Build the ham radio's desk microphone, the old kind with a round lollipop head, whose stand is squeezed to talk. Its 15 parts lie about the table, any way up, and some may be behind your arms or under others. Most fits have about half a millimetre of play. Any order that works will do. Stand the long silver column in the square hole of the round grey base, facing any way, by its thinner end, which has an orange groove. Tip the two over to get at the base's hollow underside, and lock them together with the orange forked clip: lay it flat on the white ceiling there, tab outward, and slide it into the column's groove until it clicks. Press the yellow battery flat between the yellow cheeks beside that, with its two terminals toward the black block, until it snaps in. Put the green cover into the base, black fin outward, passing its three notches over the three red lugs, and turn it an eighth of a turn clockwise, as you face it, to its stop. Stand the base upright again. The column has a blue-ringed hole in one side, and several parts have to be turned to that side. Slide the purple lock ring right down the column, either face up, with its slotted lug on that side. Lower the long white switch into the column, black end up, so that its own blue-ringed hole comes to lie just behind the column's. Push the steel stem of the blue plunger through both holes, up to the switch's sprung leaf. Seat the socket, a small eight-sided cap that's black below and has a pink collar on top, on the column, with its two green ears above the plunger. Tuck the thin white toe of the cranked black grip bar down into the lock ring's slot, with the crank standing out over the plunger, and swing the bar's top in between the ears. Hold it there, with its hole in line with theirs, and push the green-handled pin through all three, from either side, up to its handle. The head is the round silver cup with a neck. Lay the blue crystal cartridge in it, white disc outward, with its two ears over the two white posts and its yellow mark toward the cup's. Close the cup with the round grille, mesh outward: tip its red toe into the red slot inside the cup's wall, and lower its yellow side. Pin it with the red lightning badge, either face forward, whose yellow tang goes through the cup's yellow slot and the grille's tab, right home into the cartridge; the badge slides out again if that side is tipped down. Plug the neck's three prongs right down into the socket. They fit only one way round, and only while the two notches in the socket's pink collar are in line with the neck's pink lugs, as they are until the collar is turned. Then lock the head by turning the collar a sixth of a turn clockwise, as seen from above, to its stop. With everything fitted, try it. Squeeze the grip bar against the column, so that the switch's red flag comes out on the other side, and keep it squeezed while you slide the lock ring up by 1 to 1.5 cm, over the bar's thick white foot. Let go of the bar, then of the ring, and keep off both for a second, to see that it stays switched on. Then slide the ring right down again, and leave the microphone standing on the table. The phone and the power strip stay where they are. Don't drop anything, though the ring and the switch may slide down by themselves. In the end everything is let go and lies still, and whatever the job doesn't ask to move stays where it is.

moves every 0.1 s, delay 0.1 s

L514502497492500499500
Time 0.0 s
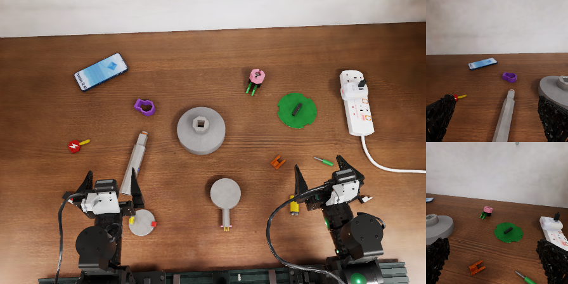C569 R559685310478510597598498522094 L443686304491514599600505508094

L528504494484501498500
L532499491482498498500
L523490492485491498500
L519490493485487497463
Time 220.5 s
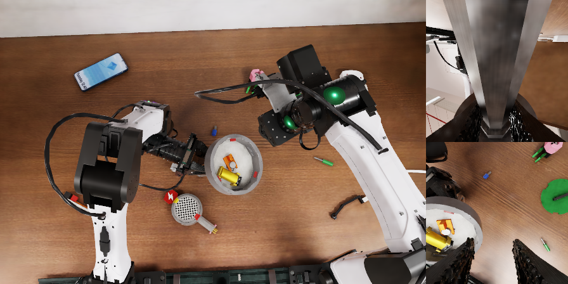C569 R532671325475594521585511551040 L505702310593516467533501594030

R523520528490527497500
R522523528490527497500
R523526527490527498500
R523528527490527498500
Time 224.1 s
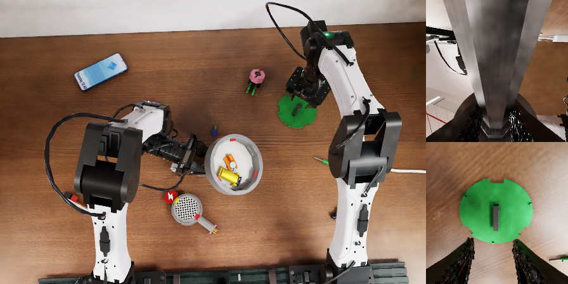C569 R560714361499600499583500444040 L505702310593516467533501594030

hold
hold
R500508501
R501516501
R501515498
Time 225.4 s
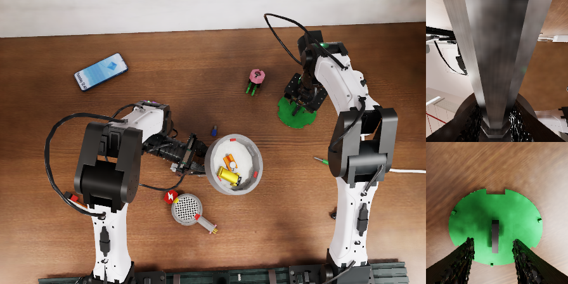C569 R561723362500600501583501444040 L505702310593516467533501594030

R499510498
R499508498
R499506497
R499503498
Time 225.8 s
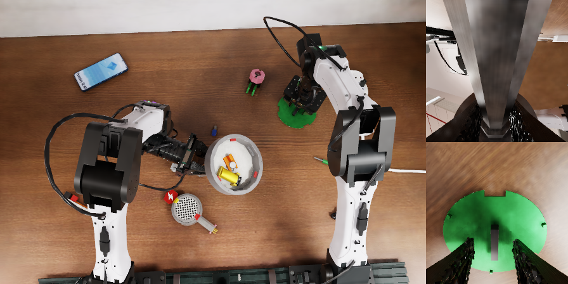C569 R561726362500600501583500444040 L505702310593516467533501594030

R499502498
hold
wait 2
R499500499499500500460
R499500500499500500460
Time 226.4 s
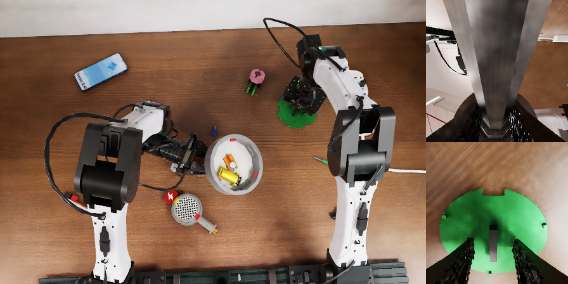C569 R561726362500600500583500444028 L505702310593516467533501594030

R499500500500500500485
R499500501500500500494
R500500500500500500494
R500500500500500500494
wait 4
R495477504503499501494
R490454508506497501494
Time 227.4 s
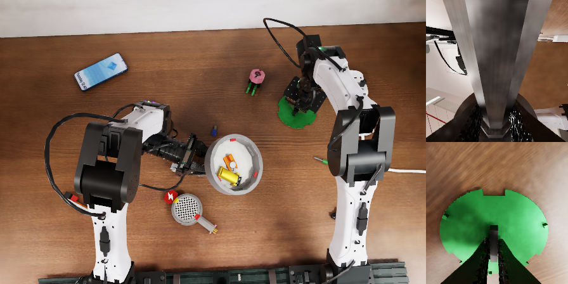C569 R561726362500600500583500444008 L505702310593516467533501594030

R481444500507494503494
R471440493508491505494
R463432484509488507494
R460426482511487508493
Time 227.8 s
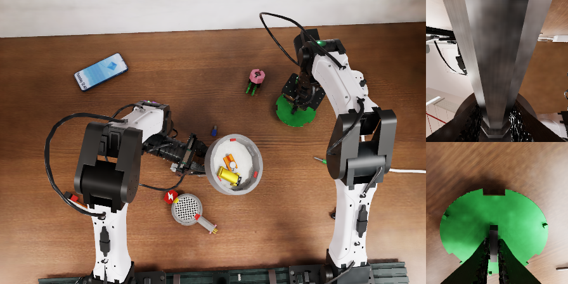C569 R557718359500600499585499447008 L505702310593516467533501594030

R460425480511485509493
R461429476511485510493
R460433472510484511493
R460435467510483511493
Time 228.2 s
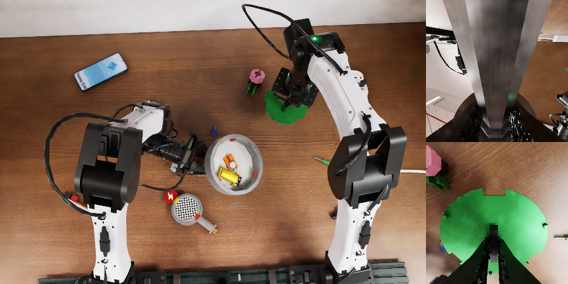C569 R545697352493600507591509459008 L505702310593516467533501594030

R461439463510482512493
R461442459510482512493
R466450458509482512493
R469457459509483511493
